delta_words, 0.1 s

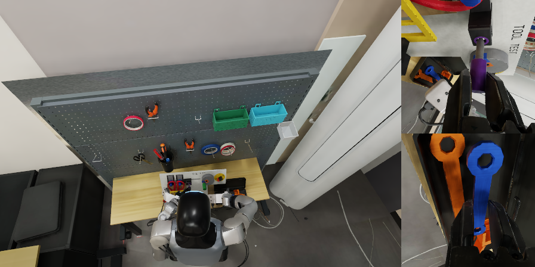R 162 1292 415, 10 92 37, -3 -37 93, 14. L -58 1124 399, 49 49 72, 32 -87 38, 16. Camera 1328, 0 82 57, 100 0 0

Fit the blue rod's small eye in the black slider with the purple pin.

R right 7 up 20 tipaway 2 cw 2 close 14 L right 0 tipaway 0 close 14
